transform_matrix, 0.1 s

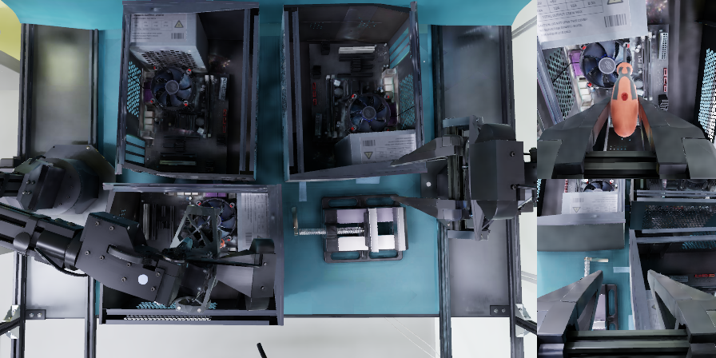R -1 -186 357, 0 71 -70, 100 0 -1, 42. L -113 107 249, -1 -7 -100, -99 11 0, 22. Camera -19 14 830, 5 -2 -100, -1 -100 2
right matrix: 0.004 1.000 -0.003 -0.001 0.700 0.000 0.714 -0.186 0.714 -0.005 -0.700 0.357; gripper: 0.042
left matrix: -0.110 -0.994 -0.006 -0.113 -0.991 0.111 -0.071 0.107 0.072 -0.002 -0.997 0.249; gripper: 0.022

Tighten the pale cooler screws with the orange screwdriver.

right matrix: 0.003 1.000 -0.004 -0.001 0.702 0.001 0.712 -0.186 0.712 -0.005 -0.702 0.357
left matrix: -0.111 -0.994 -0.011 -0.115 -0.991 0.112 -0.078 0.107 0.079 0.002 -0.997 0.251; gripper: 0.000
